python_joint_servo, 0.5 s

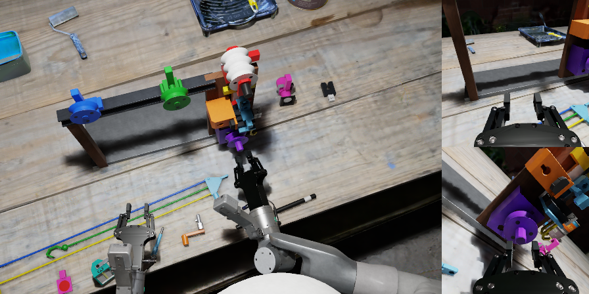R joints 3 33 -55 -110 -3 34 -53, 452 -137 108, 100 -6 -3, -2 -71 71, 26. L joints -40 68 97 -129 -41 -21 54, 394 142 153, 95 -31 -7, -31 -95 -1, 33. Camera 119 34 1067, 37 -12 -92, -31 -95 0
right.servo_j([0.051, 0.581, -0.951, -1.926, -0.048, 0.600, -0.926])
right.gripper.move(0.026)
left.servo_j([-0.695, 1.188, 1.702, -2.259, -0.708, -0.375, 0.943])
left.gripper.move(0.033)

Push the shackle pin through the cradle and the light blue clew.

right.gripper.move(0.027)
left.servo_j([-0.631, 1.287, 1.788, -2.193, -0.624, -0.512, 0.769])
